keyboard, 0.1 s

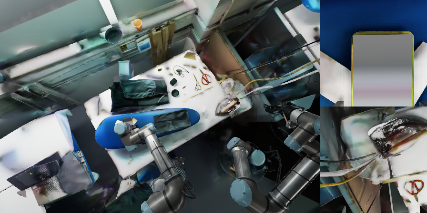R 707 939 140, -9 87 48, -98 2 -21, 88. L -244 1224 -22, -1 100 -1, -98 -1 -21, 88. Camera 1364, 0 99 13, 100 0 0

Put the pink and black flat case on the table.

-
